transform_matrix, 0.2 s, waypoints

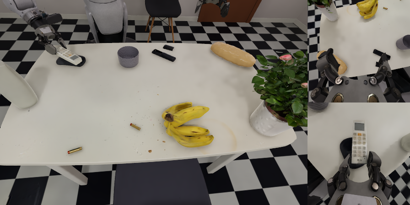R 259 -236 70, 60 45 -66, 67 -73 12, 50. L 355 452 230, 75 -30 -59, -37 -93 1, 121. Camera 990 -12 541, -56 21 -80, 27 96 6
right matrix: 0.430 0.675 0.600 0.259 0.518 -0.729 0.448 -0.236 0.739 0.119 -0.663 0.070; gripper: 0.050
left matrix: 0.549 -0.369 0.750 0.355 -0.212 -0.930 -0.301 0.452 0.809 0.006 -0.588 0.230; gripper: 0.121

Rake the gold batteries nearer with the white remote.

right matrix: 0.249 0.730 0.637 0.307 0.682 -0.599 0.420 -0.231 0.688 0.330 -0.647 0.090; gripper: 0.008
